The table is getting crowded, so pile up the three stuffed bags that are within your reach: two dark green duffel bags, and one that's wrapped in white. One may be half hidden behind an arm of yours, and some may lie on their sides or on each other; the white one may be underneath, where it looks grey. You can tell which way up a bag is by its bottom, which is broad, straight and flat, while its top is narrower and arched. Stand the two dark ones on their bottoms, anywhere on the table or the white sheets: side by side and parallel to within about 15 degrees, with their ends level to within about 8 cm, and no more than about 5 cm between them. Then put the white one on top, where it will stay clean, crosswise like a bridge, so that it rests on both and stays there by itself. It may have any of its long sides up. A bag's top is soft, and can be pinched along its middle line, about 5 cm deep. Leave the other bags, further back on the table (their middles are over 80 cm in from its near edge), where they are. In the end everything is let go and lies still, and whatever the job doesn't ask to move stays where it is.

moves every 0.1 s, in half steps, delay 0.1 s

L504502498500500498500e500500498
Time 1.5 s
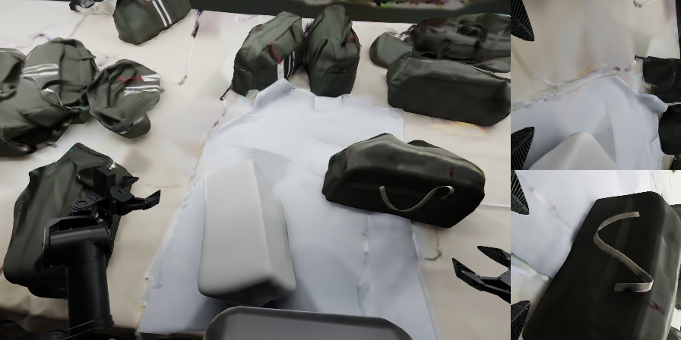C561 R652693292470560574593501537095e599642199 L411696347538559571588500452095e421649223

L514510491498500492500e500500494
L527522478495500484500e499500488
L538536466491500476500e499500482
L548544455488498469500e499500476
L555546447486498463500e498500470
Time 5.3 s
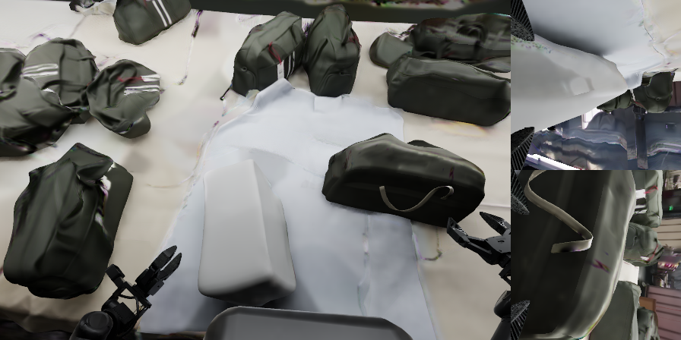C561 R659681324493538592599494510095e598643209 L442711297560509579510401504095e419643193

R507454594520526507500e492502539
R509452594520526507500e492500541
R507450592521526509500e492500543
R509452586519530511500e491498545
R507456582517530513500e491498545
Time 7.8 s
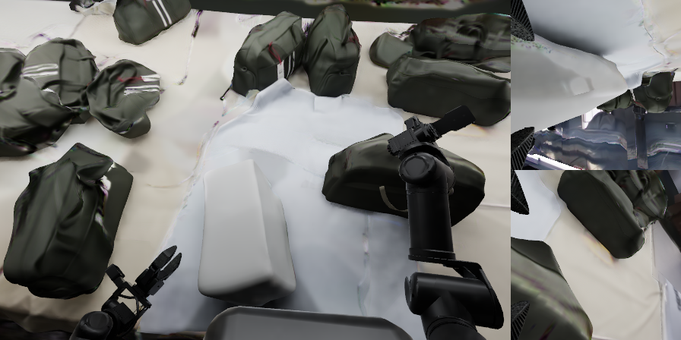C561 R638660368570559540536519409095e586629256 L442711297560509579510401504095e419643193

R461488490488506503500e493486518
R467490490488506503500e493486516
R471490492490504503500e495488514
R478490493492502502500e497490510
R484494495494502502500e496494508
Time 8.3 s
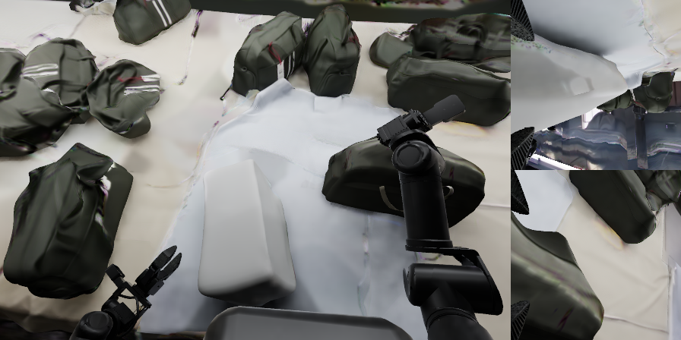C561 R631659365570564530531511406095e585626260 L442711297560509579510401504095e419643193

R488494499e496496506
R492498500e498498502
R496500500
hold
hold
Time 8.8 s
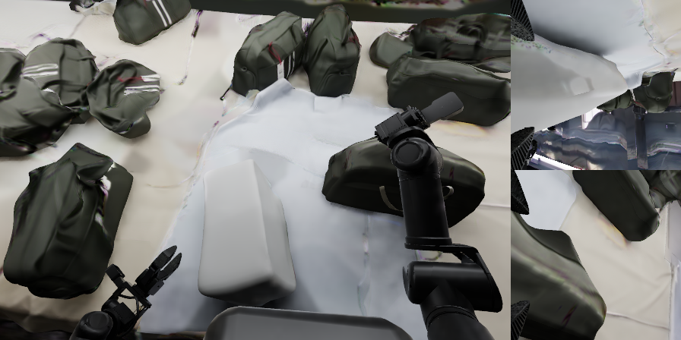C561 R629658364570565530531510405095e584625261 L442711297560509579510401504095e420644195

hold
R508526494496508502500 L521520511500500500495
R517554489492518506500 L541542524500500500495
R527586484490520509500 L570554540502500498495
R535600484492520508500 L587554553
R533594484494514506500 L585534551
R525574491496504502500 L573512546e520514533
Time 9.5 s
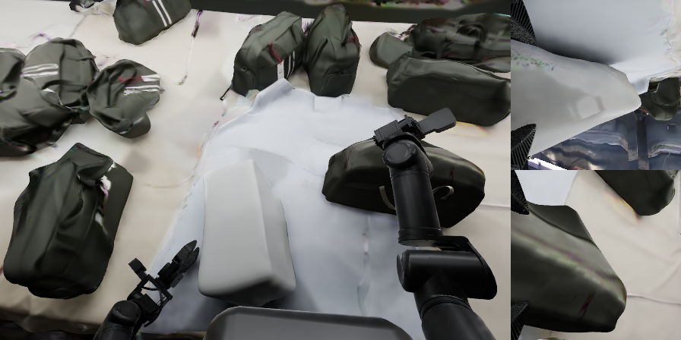C561 R637678360569570515516506401095e581621265 L458722305560509579509401504090e426649203

R516544495500500500468 L544504530e501504518
R510526495500500500468 L531504512
R505512480496510504465 L508504506498500500460
R505510454490520507478 L500502504500500500460
R503508452490520509481 L500500502500500500460
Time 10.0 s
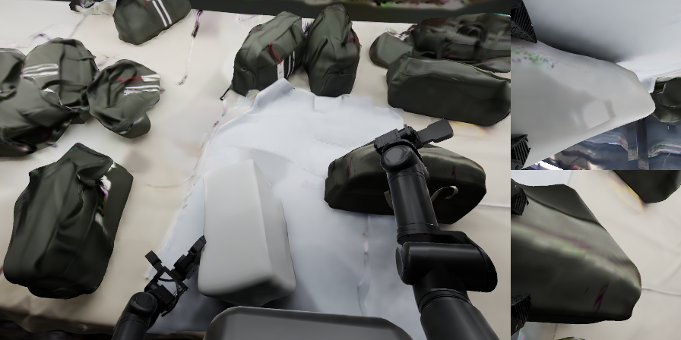C561 R640684356569572508509503400061e580618268 L464723309560509579509401505069e428650206

R503506456492520508488 L500498502500500500460
R505502474496512504460 L500502502500500500460e484496503
R503502490498504500460e510498497 L498502500500500500460e484496503
R502502498500500500460 L502504496500502502460
R504500498500500500460 L500504498498500502460
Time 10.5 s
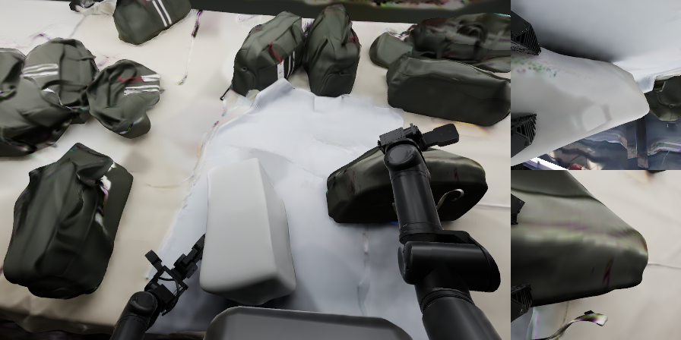C561 R640685351567575500500501400045e581618268 L464722310560508579509400503056e427650207

R504502496500500500460 L500504498498500500460
R502502498 L500504498
L500504498
hold
hold
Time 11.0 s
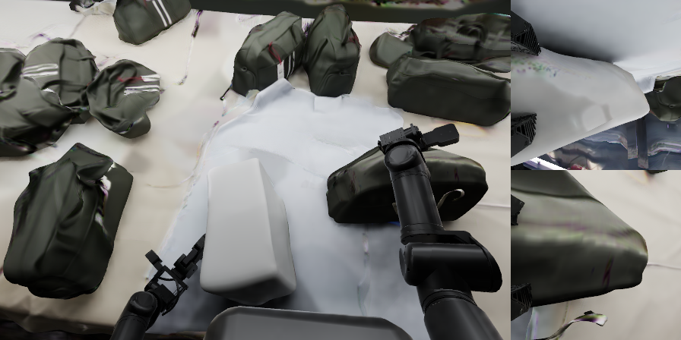C561 R640685351567574501500501400044e582619267 L465722310560508579509400504055e426649205

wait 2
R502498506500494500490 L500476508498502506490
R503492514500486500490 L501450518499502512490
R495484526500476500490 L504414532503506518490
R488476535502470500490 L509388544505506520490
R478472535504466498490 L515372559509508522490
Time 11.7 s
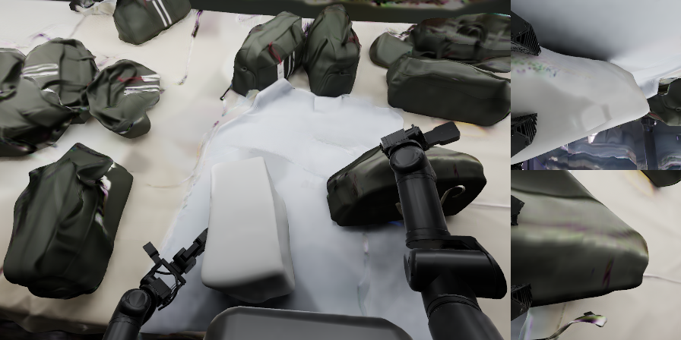C561 R638684354565576509515499401044e585621263 L466711314561520576523403507054e423647201

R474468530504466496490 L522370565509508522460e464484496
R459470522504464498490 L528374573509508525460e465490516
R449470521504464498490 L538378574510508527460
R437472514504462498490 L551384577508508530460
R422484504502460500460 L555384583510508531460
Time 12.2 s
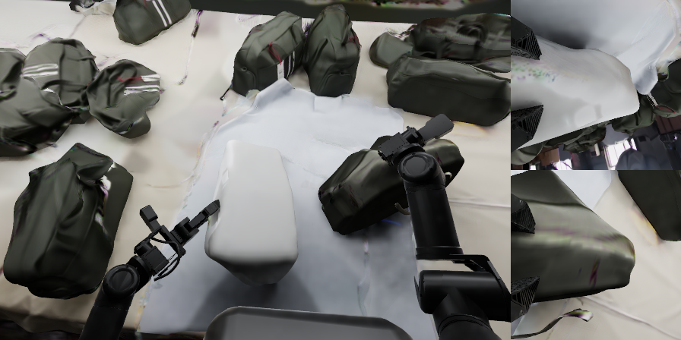C561 R627677359560574531545501411047e591628255 L472690329558538572549413506047e418645204

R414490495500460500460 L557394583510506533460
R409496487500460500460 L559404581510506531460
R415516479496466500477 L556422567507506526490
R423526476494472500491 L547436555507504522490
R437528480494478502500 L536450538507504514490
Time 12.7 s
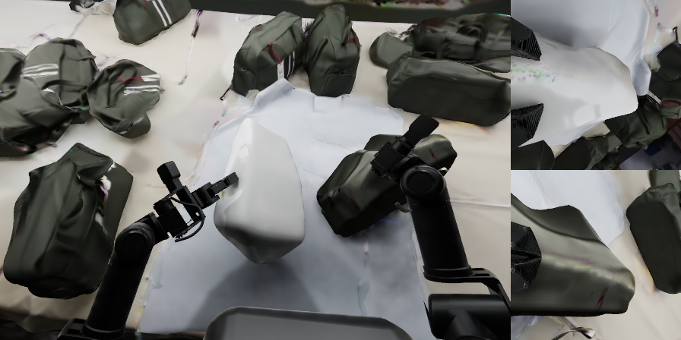C561 R611671359550572548568502427000e595632246 L483676345546554571574432503045e420648222

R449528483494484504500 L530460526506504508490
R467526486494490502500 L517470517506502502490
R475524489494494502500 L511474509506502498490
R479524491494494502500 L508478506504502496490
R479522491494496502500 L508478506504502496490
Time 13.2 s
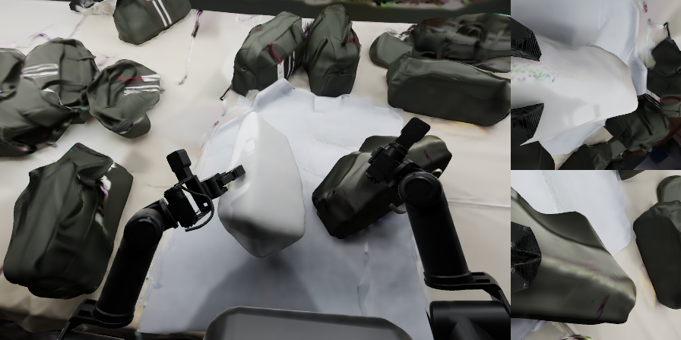C561 R607672357547572550572502430000e596633244 L485674348544555571577437501044e422649228

R481522491494496502500 L508478506504500496490
R481522491494496502500 L508478506504500496490
R481522491494496502500 L506480506504500496490
R481522491496496502500 L504486504
R481522491496496502500 L502490504
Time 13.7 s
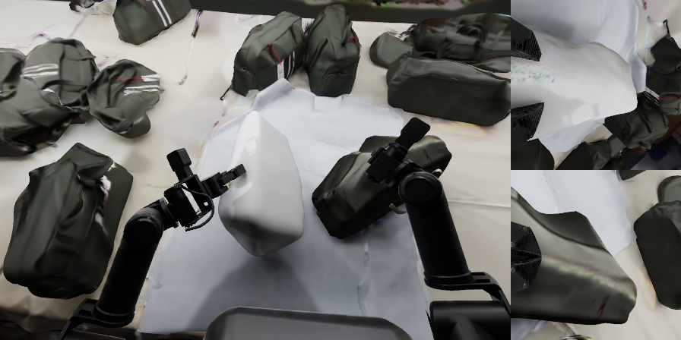C561 R607672357547572550572502430000e596633244 L486672348545554571577436500044e422649228

R481522491494496502500 L502492502
R482522493494496502500 L502494502
R482522493494496502500 L500496502
R482522493496496502500
R482522493496496502500
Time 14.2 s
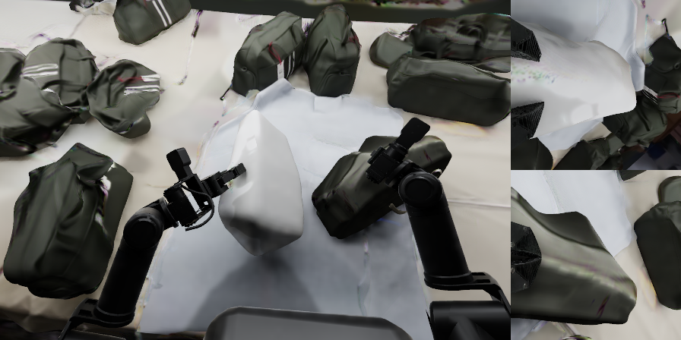C561 R607672357547572550572502431000e596633244 L486672348545553572576435500043e423649229

R482522493496496502500
R482522493494496502500
R484506493494496502500 L502494502500500504490
R484492493496496502500 L502488504501500510490
R488484495498498502540 L511480509503500520490
R498476500498500500540 L517476511503500526490
R514478503500502500540 L523478513504500528490
R523480509502506500540 L525482515504500530490
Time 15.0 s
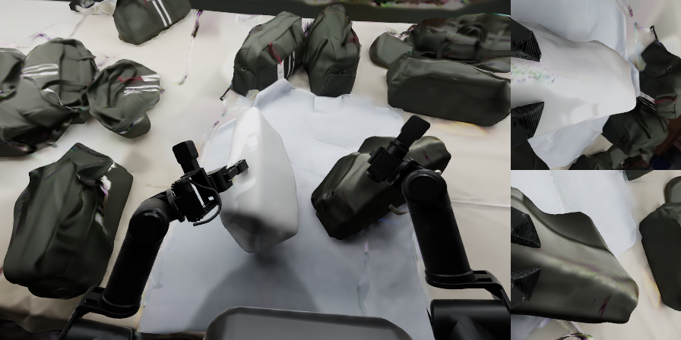C561 R606670356546574548572500431037e596632245 L487668351534560573586450501043e425648235

R528490506502508498540 L525492515502500530490
R530492506502508498540 L527496512500498530490
R530492506502508500533 L525506511500498530490e521490549
R532490506502508500521 L525510511500498530490e517488547
R533490508502508500510 L519518509500496532490
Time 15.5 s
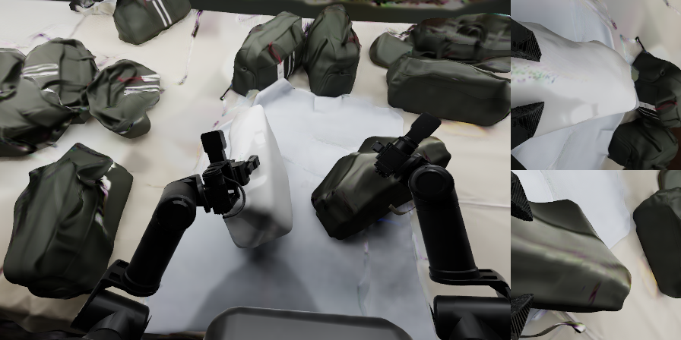C561 R614669356550574545567500426091e597631246 L493668354516566573596474503043e432647246

R533492508500508500500e491496513 L517520509500496532490
R518492507e488500509 L520524503498498530490
R498494506 L516528503498496530490
R492496504 L506526502499496522490e513490523
R496496504 L504522500499498514490e499492516
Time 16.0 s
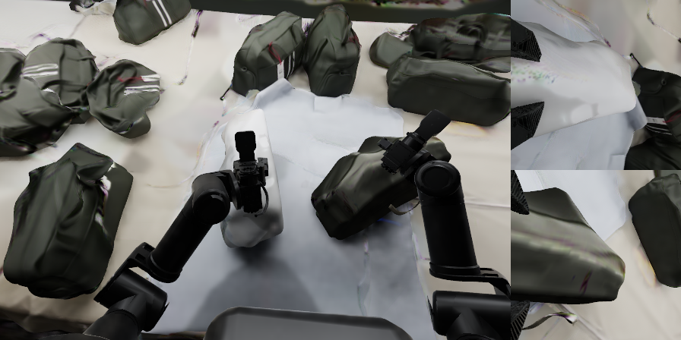C561 R618669357552574543564499423095e596630248 L497673355498568573600496507043e439645253

R496496504 L494518500500500508490
R496496504 L490516501
R496496504 L490512499
R496496502 L492512496
L492510496
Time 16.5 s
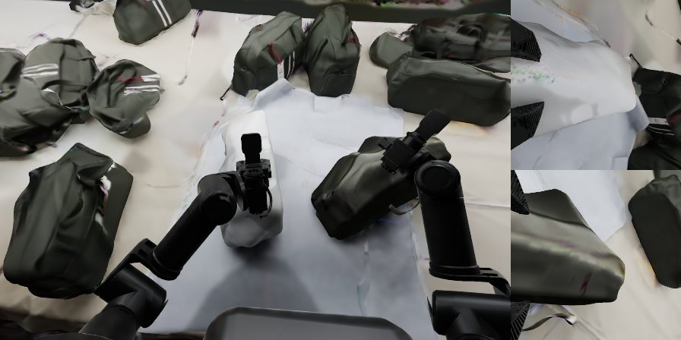C561 R618668357551574543565500424095e596630248 L497674356497568574600497507043e439645255

L492510496
L492510496
L492510496
L492510496
L494508498
L496506498
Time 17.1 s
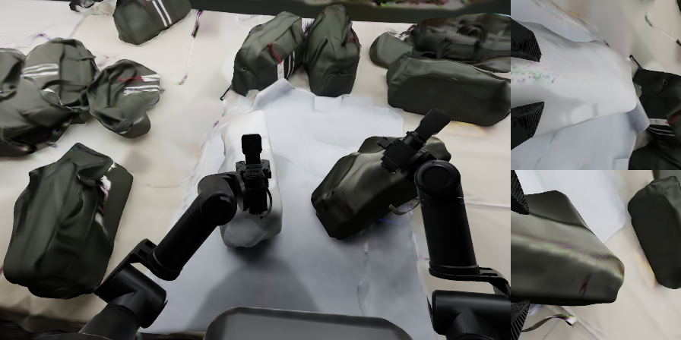C561 R618668357551574543565500424095e596630248 L497675355496568574600499507043e439645255

L498506498
L498504498
L498504498
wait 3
R506518502502512498500 L500502500498500500540
R510536501504524498500 L500502500500500500540
R504558502502526498500 L500498502500498500540
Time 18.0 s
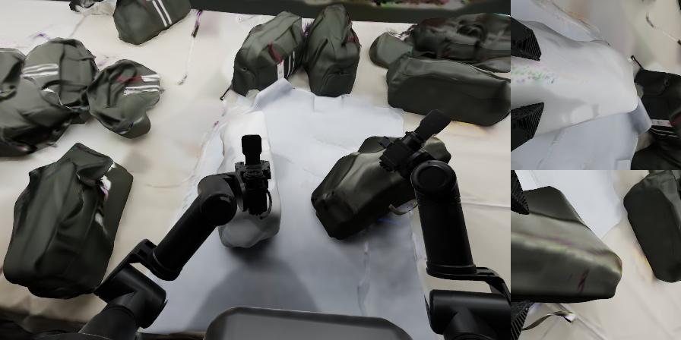C561 R620671358556572540558500418095e593631249 L496676355495568573600500507063e438645255

R506568502502526498500 L502494502500500500531
R504564504500514500500 L506486502500500500518e493492510
R502556504 L502480502502500500510
R508534504 L500460500
R504522502 L498446494
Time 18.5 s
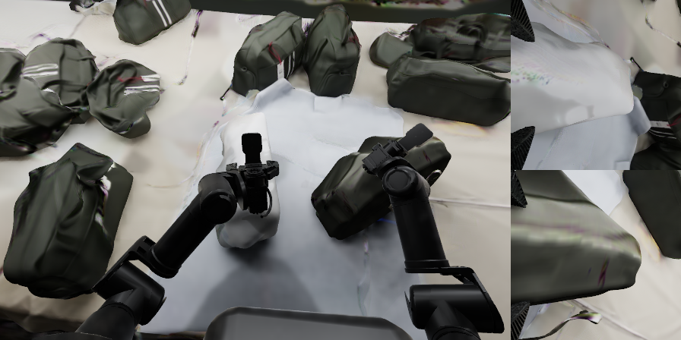C561 R622685358561572533548500412095e587633251 L496673354494569573600500508095e437644256

R502508502502500500460 L486434497
R500504502500500500460 L476436497
R500502500500500500460 L448452495
R500500502500500500460 L428466494
R500498502500500500460 L421486492
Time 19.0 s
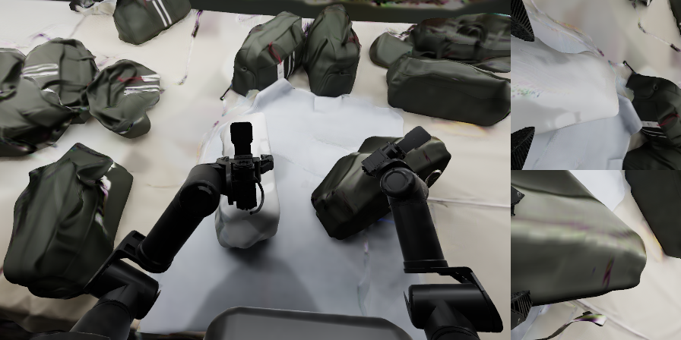C561 R622686358561572534548500412050e587633251 L487660353495568573600499507095e433642257

R500500502500500500460 L431492492
R502500500500500500460 L462498494
R502500500500500500460 L486498499
R500500500500500500460
hold
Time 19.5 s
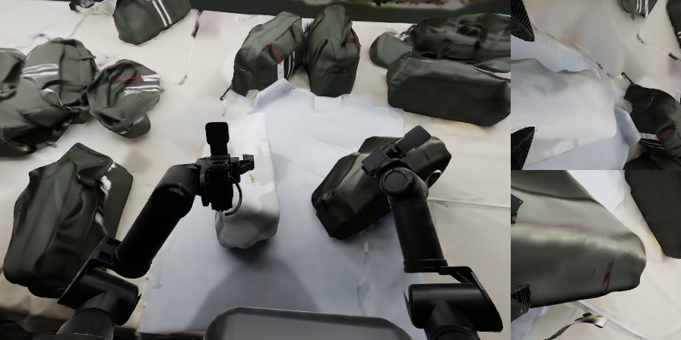C561 R622686358561572534548500412046e588633250 L478659352495568573600500508095e422641253

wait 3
R492494500500492500490 L472506500500502498500
R484486503502484498490 L442514501
R456472499502470498490 L394518500500500500500
R432460494504460498490 L378520495498502498500
R409456483504458498490 L359518490498502500500
R398460472502458498490 L361516486
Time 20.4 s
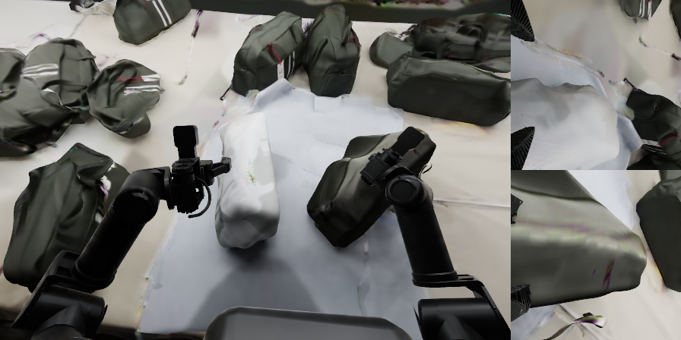C561 R608681356550572549570500429045e592636243 L456663351500568573600496503095e407635244

R388468464502458498490 L363514482500500500500
R388472460504460498490 L365514480
R389484454502460500490 L360512476
R391492454500458500490 L364512474498500502500
R416508459500460498490 L364512472
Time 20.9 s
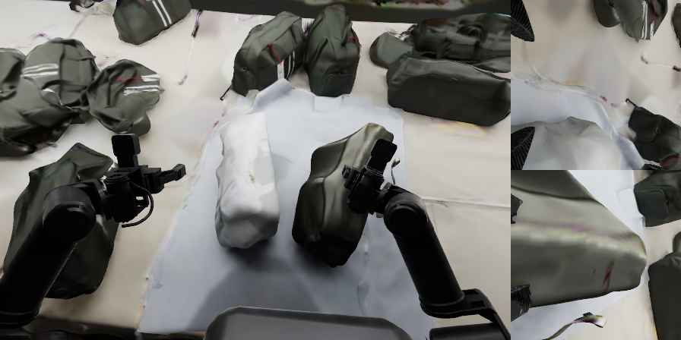C561 R578677346528572563591500459045e597639232 L425665346503568573600494501095e389623227

R436522464500462500490 L360510470e474466437
R469532480500480498490 L364512466496498502500
R490532495 L364508466
R496520504 L364508464498498504500
R490512505 L366506462
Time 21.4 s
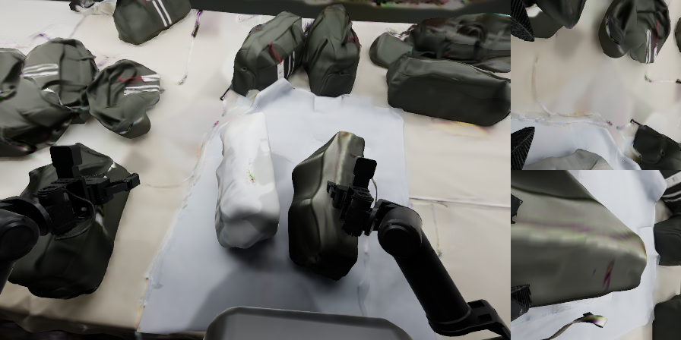C561 R570685341518573566597499475045e600639227 L393667339503569573600496499095e383615213

R496500506 L367506458496498502500
R498494506 L367504458
R498494504 L369502455498498504500
R498494504 L371504451
R498494504 L373502447498498504500
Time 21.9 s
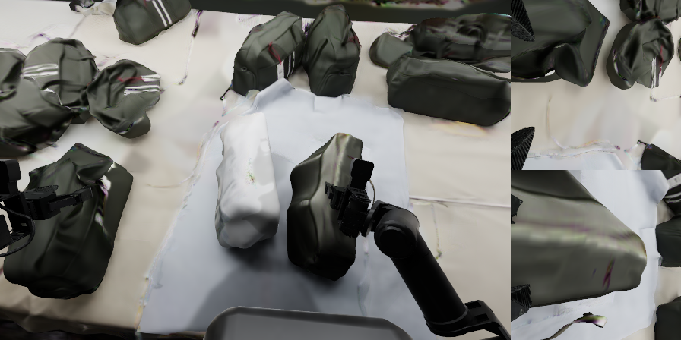C561 R569686341518572567597499475045e599639227 L362668329503570572600497498095e381608204

R498492504 L373502443496498504500
R498494504 L393500450496498504500
R500494504 L409500455
R500494504 L440498469500500504500
R500496502 L457500476
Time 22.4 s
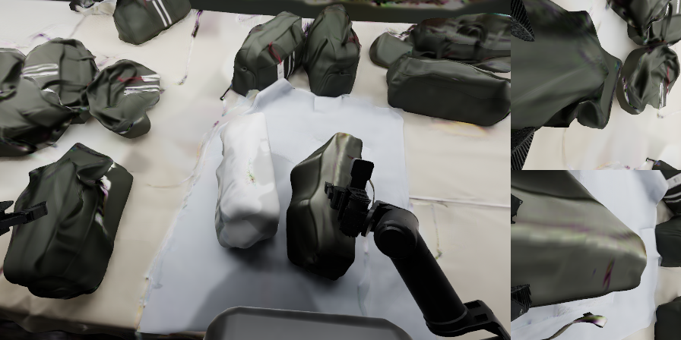C561 R569686341518572567597499475046e599639227 L338668317501571570600500499095e380603201

R500496502 L481498489
L490500495
hold
hold
R500500500500500500531
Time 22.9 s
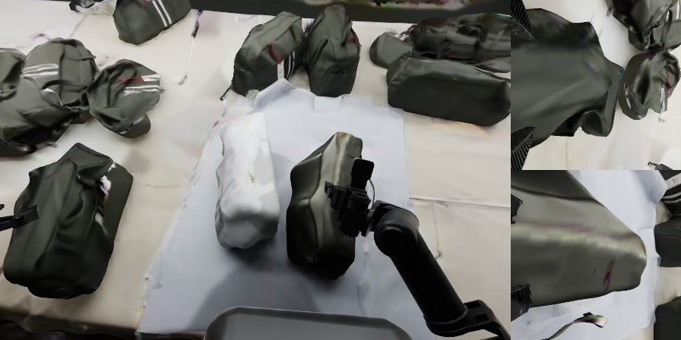C561 R569685341518572567597499475046e599639227 L336668316501571571600500498095e380602201

R500500500500500500531
R500500500500500500528
R500508494498498500513
R500510494
R502508494
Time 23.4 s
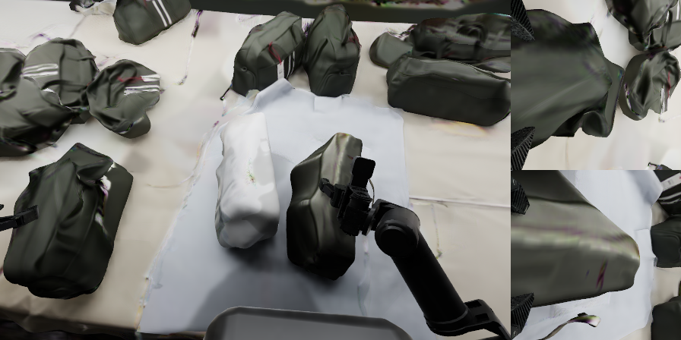C561 R569684342517571568597500475075e599639227 L336668316501571571600500499095e380602201

R500506496
R500504498
R497476488500500500519
R495448478500500500519
R487412477502496502516
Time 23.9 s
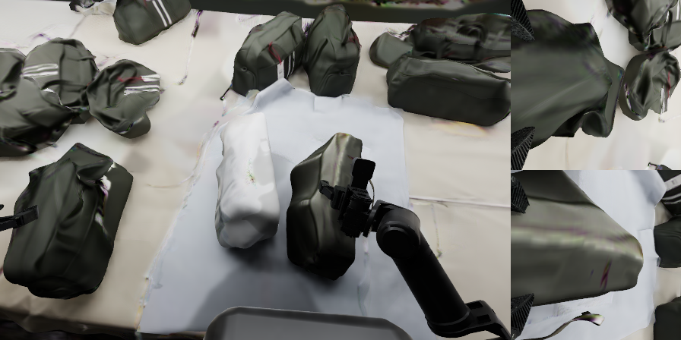C561 R568680339517572567597500475087e600639228 L336668316501571571600500499095e380602201

R481394477504492504507
R446406503508484504500
R415428527508478506500
R388452534506478506500
R386462537506484504500
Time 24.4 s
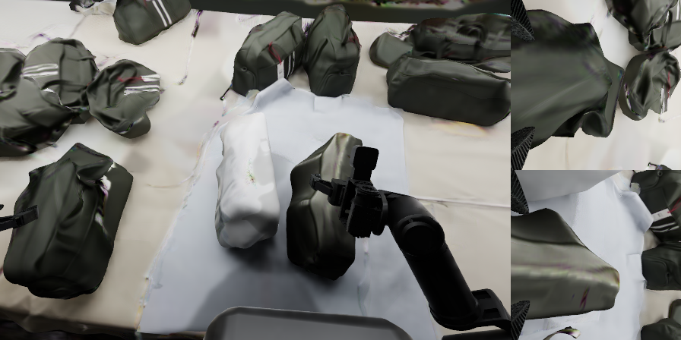C561 R553662339505571571599504489095e597637234 L336668316501571571600500499095e380602201

R376474531504484504500
R373478529504486502500
R373482525504488500500
R371486519504488500500
R371486513502488500500e439484554
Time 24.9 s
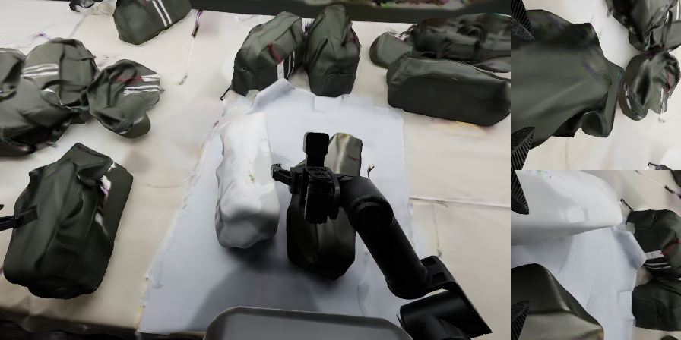C561 R523659346498569573600504500095e582637247 L336668316501571571600500499095e380602201

R372486505502490498500e443478553
R392484500504492496500
R406486495504492496500
R436490494
R455492493e494480526
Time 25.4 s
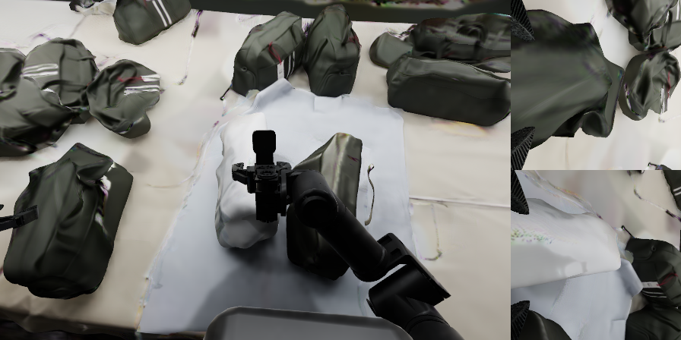C561 R499657345495568573600501506095e570635256 L336668316501571571600500499095e380602201

R480494497e509480522
R498494504
R502496506
hold
hold
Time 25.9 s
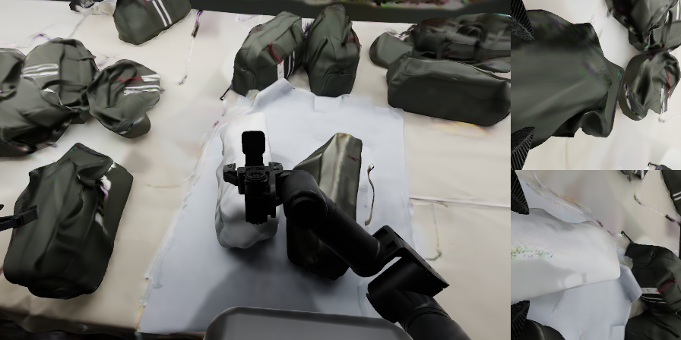C561 R496657344495568573600501506095e569633258 L336668316501571571600500499095e380603202

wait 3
R501526512 L497524512
R501554524498500498500 L493550522
R502588536 L496586532498498500500
R501604544e501490512 L496604540
R500592534e501486514 L502594536
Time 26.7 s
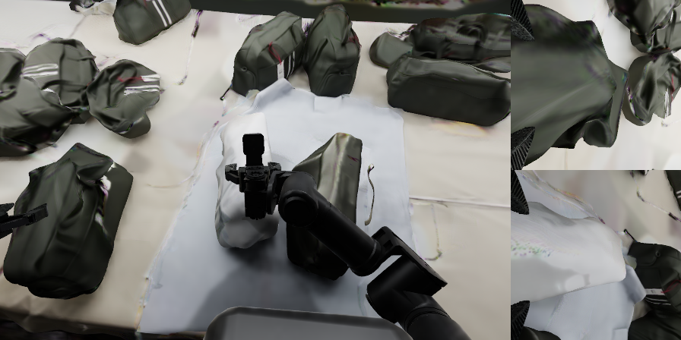C561 R495672352494568573600502506095e568632258 L334681322499570571600501499095e379605208

R508572530 L502576528
R505544522 L503546518
R499528510 L503528512
R494508504500500500460 L500512506500500500460
R496502500498500500460e502492508 L502506502500500500460
